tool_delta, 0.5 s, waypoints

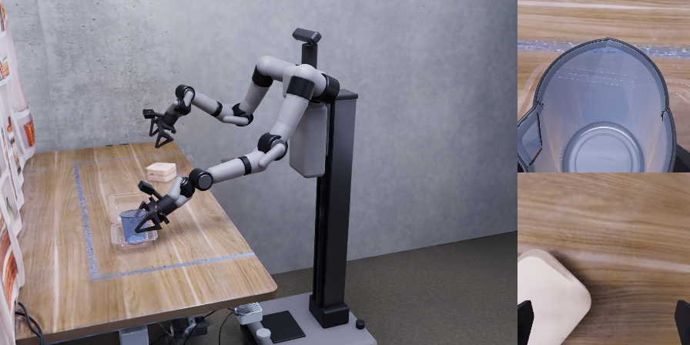R -425 640 2145, -59 81 -1, -40 -28 87, 89. L -379 734 1534, -81 47 -36, -41 0 91, 61. Base. Camera 791, 0 34 94, 100 0 0

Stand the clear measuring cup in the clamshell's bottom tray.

R500500500500500500499 L502501500500500501529 B500500500
